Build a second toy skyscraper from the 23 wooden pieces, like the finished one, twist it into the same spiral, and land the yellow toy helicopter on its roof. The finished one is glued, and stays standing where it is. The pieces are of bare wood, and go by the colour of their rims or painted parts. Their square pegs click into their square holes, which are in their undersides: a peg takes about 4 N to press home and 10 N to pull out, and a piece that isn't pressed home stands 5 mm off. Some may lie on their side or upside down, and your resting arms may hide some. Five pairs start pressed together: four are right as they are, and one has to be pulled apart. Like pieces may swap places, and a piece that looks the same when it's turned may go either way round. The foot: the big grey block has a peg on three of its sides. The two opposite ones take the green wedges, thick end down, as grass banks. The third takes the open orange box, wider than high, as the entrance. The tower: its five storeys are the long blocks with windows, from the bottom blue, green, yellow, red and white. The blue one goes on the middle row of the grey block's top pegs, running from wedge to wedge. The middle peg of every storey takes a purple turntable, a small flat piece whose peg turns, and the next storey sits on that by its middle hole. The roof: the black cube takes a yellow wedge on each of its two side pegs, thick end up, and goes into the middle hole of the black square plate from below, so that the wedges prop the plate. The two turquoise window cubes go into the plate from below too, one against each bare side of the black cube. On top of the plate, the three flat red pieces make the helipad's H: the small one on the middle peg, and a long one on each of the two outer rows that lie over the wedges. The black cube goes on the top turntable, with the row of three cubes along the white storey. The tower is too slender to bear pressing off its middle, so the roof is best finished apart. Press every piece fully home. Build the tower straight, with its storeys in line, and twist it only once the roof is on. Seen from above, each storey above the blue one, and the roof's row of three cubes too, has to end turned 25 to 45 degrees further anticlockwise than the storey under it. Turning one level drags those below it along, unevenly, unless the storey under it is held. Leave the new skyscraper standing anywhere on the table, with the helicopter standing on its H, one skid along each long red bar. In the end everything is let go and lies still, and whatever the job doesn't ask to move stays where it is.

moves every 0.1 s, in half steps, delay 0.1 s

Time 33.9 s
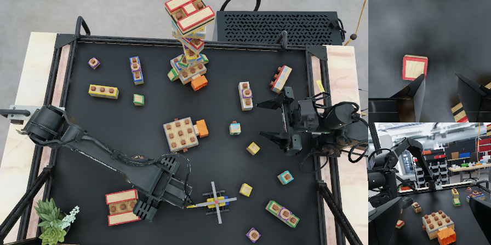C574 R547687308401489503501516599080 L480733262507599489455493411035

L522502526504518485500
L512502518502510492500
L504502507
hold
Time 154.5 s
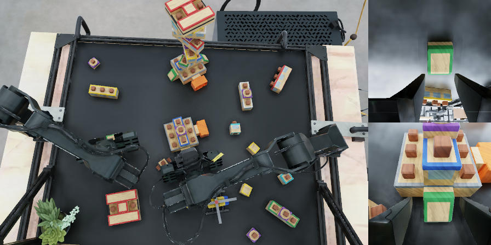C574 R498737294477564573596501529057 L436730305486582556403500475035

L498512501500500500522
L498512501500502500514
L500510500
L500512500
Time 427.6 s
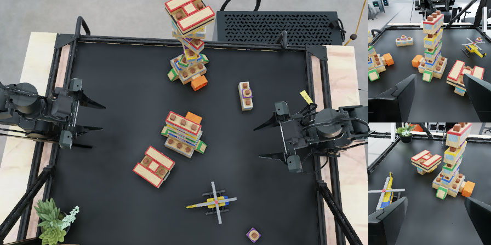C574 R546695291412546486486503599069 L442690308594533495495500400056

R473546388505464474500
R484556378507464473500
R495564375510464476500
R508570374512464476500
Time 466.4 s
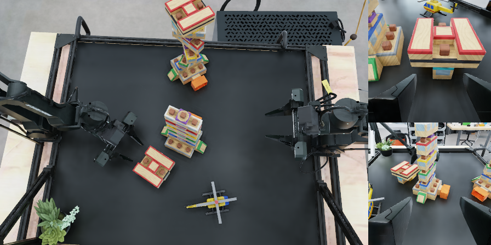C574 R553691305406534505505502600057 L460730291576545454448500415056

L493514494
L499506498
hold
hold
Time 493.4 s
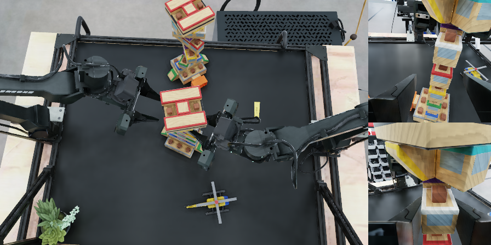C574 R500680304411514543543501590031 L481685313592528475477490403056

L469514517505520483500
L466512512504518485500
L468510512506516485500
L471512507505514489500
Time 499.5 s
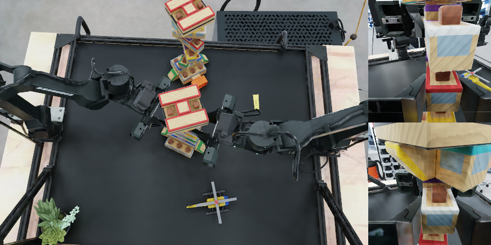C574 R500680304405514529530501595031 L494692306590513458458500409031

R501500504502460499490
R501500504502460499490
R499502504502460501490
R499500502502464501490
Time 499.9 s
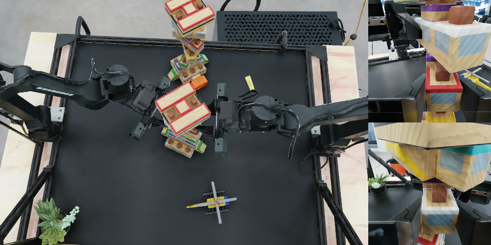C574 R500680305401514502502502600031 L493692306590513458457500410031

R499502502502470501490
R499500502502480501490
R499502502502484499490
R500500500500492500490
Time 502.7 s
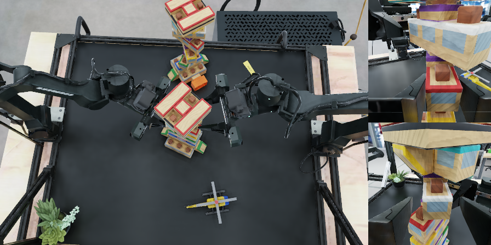C574 R505680307403514482482502598056 L493692306590513458458500409031

R524496504
R528498505
R530498506
R529498508
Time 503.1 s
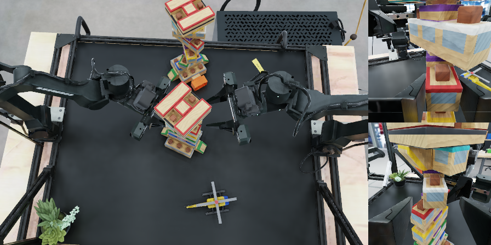C574 R511679308403513482482502598056 L493692306590513458458500409031

R530498506
R524500502
R521504499501504498500
R520506495501506498500
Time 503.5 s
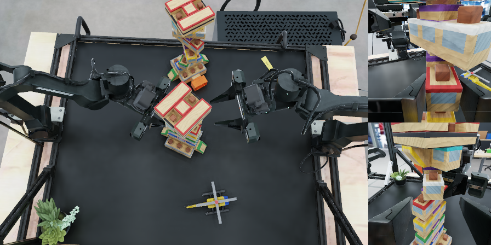C574 R516678309403513482482502598056 L493692306590513458458500409031

R520508495501508498500
R520512495499508498500
R520512495499508498500
R522512495499508498500
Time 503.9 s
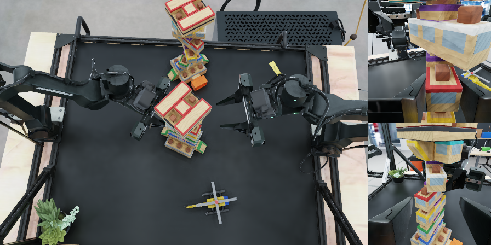C574 R520680308402515487487502599056 L493692306590513458458500409031

R513508497
R513506499500504500500
R515508498500504500500
R513508497
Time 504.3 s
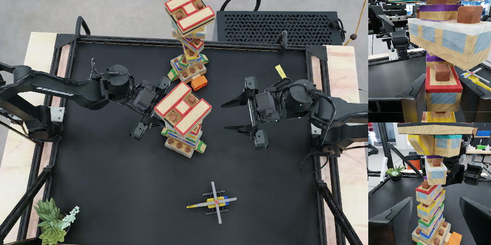C574 R523682307402516490490502600056 L493692306590513458458500409031

R511508499500506500500
R513508499
R512508501500506500500
R510506501
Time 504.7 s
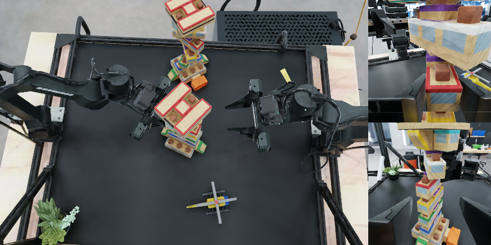C574 R525683307401516494494502600056 L493692306590513458458500409031

R509506498
R508506500500504500500
R508506500
R508508500499504498500
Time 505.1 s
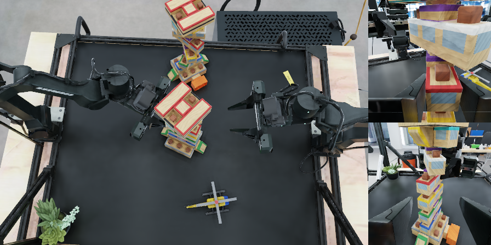C574 R527684307401516496496502600056 L493692306590513458458500409031

R510506501
R507504498
R506504502500502500500
R506504502
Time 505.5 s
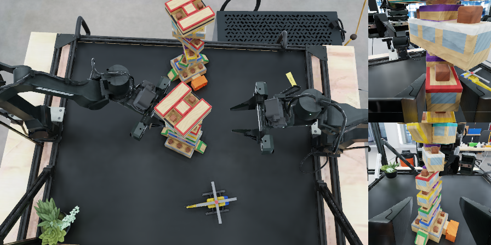C574 R528685306401517497497502600056 L493692306590513458458500409031

R508506500500504500500
R508508500
R508508502500504500500
R505504503
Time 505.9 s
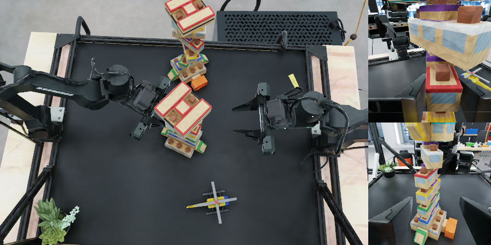C574 R530686307401517499500502600056 L493692306590513458458500409031

hold
hold
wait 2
R498500499500502500500
R487504501499506498500
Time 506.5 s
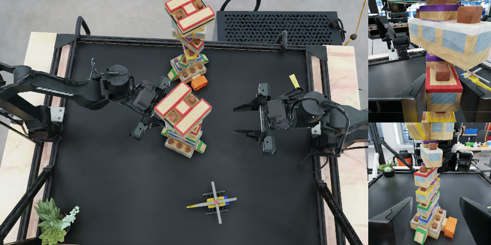C574 R530687307401517500500502600056 L493692306590513458458500409031

R474506506499510498500
R461506506500516500500
R453510504500520500500
R449516499500522500500
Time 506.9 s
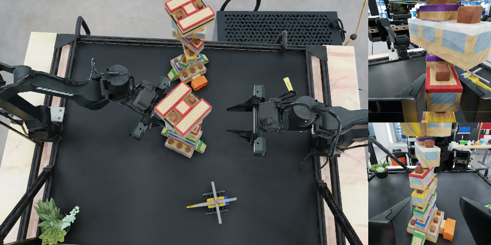C574 R525688307402518508508502600056 L493692306590513458458500409031

R448520495499524502500
R449524489499524502500
R455530484499524502500
R462536480499524502500
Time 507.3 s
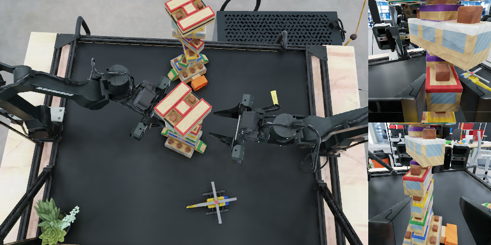C574 R515693306404518523524501597056 L494692306590513458458500409031

R471540476501524504500
R479534476501522504500
R487532478499518504500
R492524483499512502500
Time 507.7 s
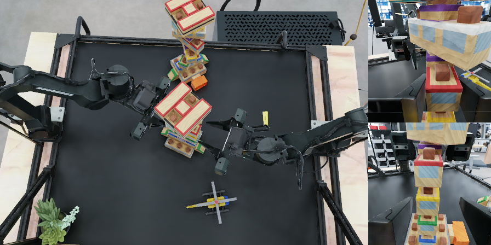C574 R510700301409515538539500592056 L494692306590513458458500409031

R497516489499508502500
R498506493
hold
hold
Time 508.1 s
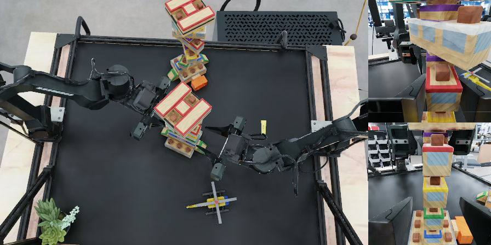C574 R509703299410514542543501590056 L494692306590513458458500409031

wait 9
R493500504
R486500507
R488500505
R490500506
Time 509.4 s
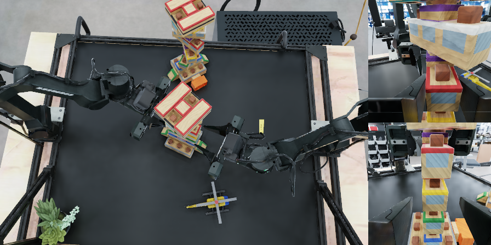C574 R508703300411514543543501590056 L494692306590513458458500409031

R488502505
R488502507
R488500505
R488500505
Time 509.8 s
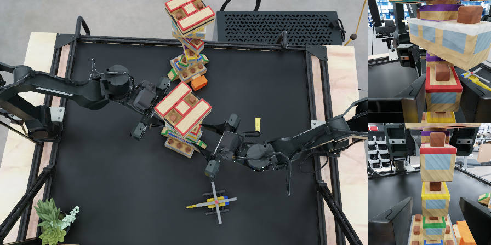C574 R505703301411514543543502590056 L494692306590513458458500409031

R489502503
R490502506
R491502504
R491500502
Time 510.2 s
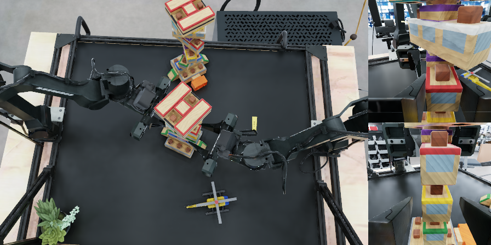C574 R503704302411514543543502590056 L494692306590513458458500409031

R491500502
R491500504
R491500504502500501500
R491502504
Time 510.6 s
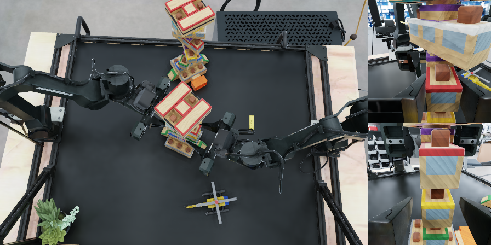C574 R502704303411514543543501590056 L494692306590513458458500409031

R491500504
R491500504
R495500503
hold
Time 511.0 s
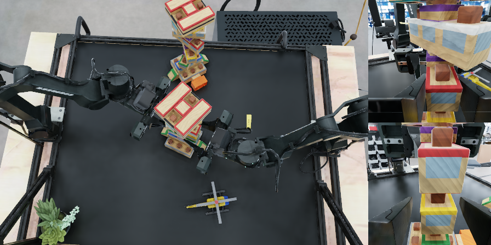C574 R500704304411513543543501590056 L494692306590513458458500409031

hold
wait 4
R500500500500498500460
R500500500500500500460
R499502502500500500460
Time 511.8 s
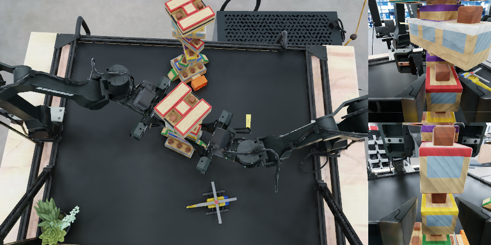C574 R500704304410514542543501590038 L494692306590513458458500409031

R500500500499500502470
R500500500500500500470
R501500498500500500470
hold
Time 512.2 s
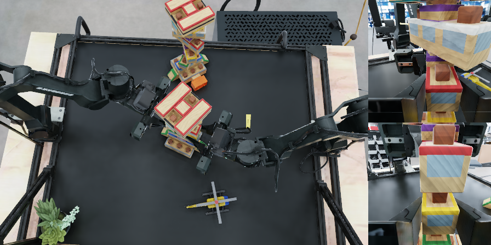C574 R500704304410514542543501590031 L494692306590513458458500409031

hold
hold
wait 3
L500500500500492500490
L501498498500482500490
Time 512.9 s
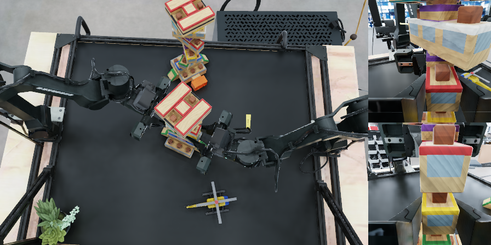C574 R500704304410514542543501590031 L494692306590513459458501409031

L499500496498472499490
L499502498498464499490
L497502495498462499490
L499500496498462501490
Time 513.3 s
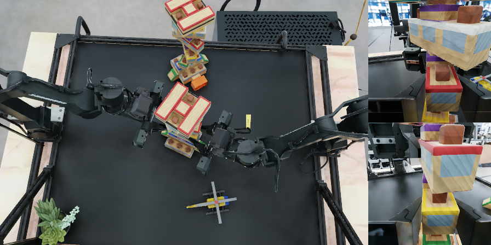C574 R500704304410513542543501590031 L493692306597513477477501403031

L499500496498462501490
L499502498498460501490
L499500498498466499490
L501500498500470500490
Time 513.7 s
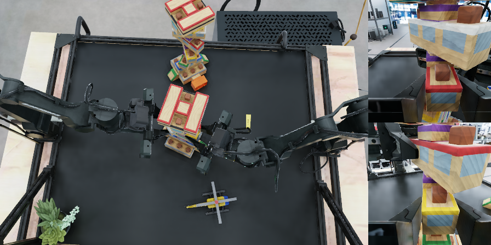C574 R500704304410513542543501590031 L493692305599513503503501400031

L501500498500480500490
L501500498500484500490
L499502502500492500490
hold
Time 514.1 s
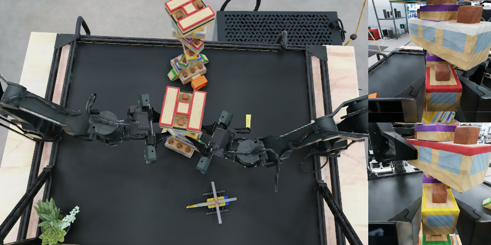C574 R500704304410513542543501590031 L493692304598513517517501401031

hold
hold
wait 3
L501500498500500500527
L501502498500500500527
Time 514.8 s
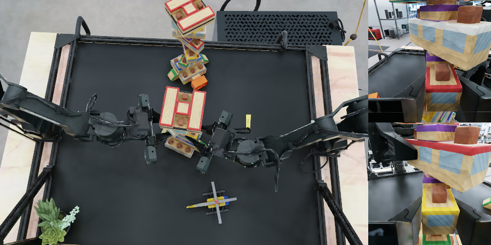C574 R500704304410513542543500590031 L493692304598513517517501401032

L500500500500500500523
L500496500500500500506
hold
hold
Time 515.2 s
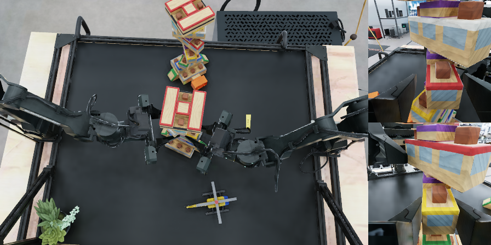C574 R500704304410513542543501590031 L493692304597514517517501402056

hold
hold
hold
hold
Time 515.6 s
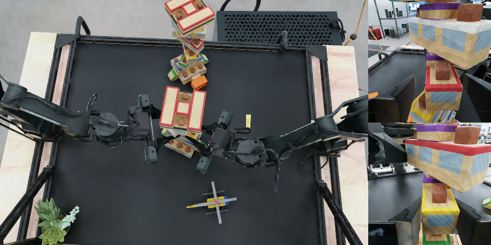C574 R500704304410513542543501590031 L493692304598514517517501402056

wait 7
L488498499
L476498496
L470498494
L470496494
L470498494
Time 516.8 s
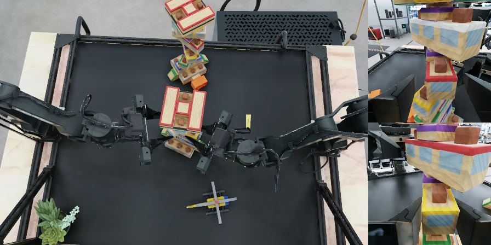C574 R500704304410513542543501590031 L489691303598514517517501401056

L478498498
L478500498
L474498495
L470496494
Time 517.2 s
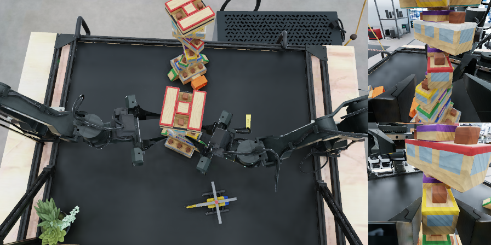C574 R500704304410513542543501590031 L484691303598513517517501401056

L470498494
L470496496
L476498496
L481502501499502502500
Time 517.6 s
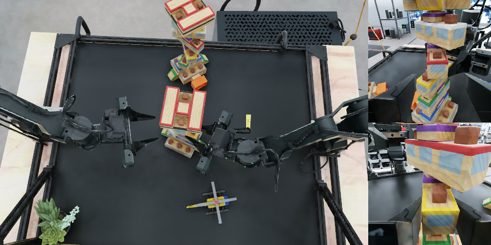C574 R500704304410513542543501590031 L478690302598513517517502401056

L481508508499506502500
L479512509501508502500
L480510505501508502500
L478510505501508502500
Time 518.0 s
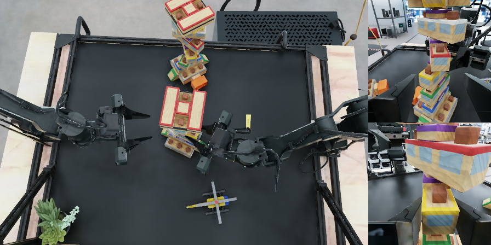C574 R500704304410513542543501590031 L474691303598514514514501401056

L478508505500508500500
L487506503
L489506503500504500500
L487506503501504502500
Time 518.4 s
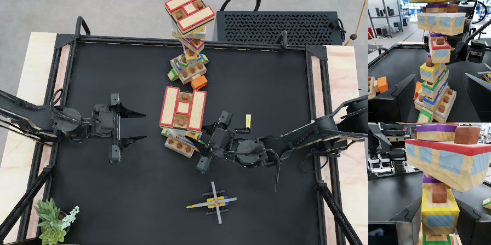C574 R500704304410513542543501590031 L471693304598515510509501400056

L487508503501506502500
L489508501
L487510501500504500500
L487506501500504500500
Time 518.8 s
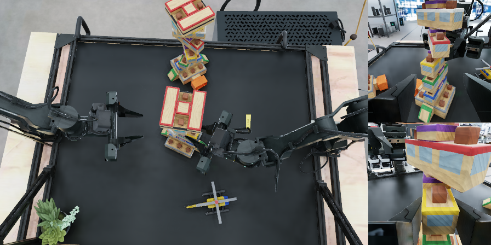C574 R500704304410513542543501590031 L468694304598516507506502400056

L489508501
L492506500500504500500
L494506500
L492506500502504501500
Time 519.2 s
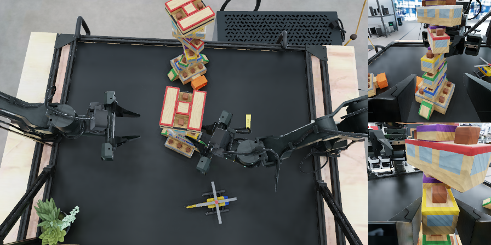C574 R500704304410513542543501590031 L466695304599516504504502400056

L492504500
L491506502499504502500
L494504500
L494506500
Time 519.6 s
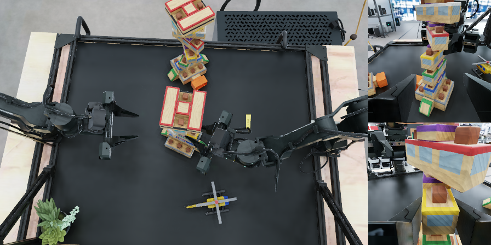C574 R500704304410513542543501590031 L465696304599517502502502400056

L494506498500502500500
L492504500500504500500
L492506500
L492506500502504501500
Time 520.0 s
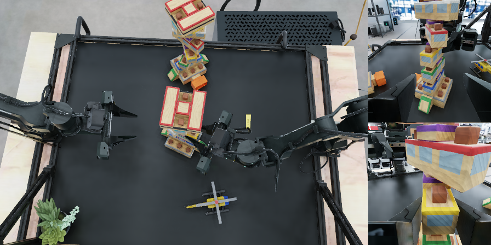C574 R500704304410513542543501590031 L464697304599517500500501400056

L494506500
hold
hold
hold
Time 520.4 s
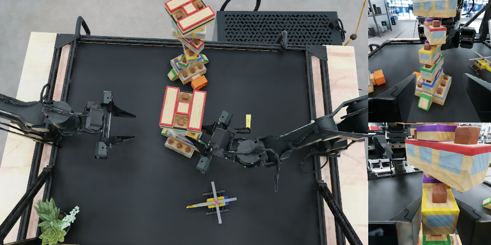C574 R500704304410513542543501590031 L463698304599517499499502400056

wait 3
L502500499
L511500497500504500500
L524500496500508500500
L533502494500514500500
L541502494498516499500
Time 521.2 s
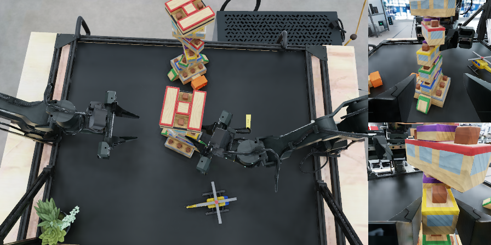C574 R500704304410513542543501590031 L466698304598517496495502400056

L547510496500520500500
L551514501501522498500
L550522507501522498500
L546528512499522498500
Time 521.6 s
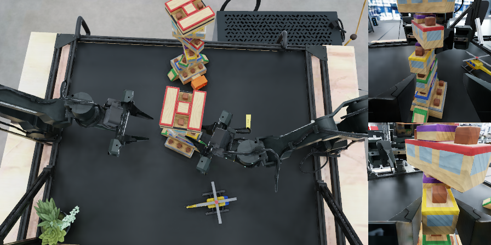C574 R500704304410513542543501590031 L475701304597517482482501402056

L542532515499524498500
L534538519499522498500
L526540521499520498500
L515538521501518498500
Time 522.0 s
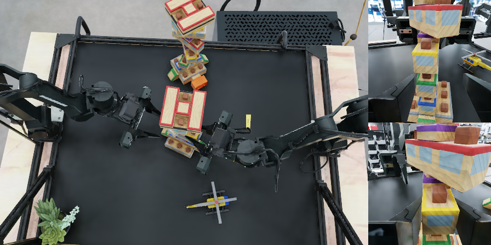C574 R500704304410513542543501590031 L482708307593516468467500406056

L510534519501516498500
L506526516499512498500
L504516509499506498500
L501506504
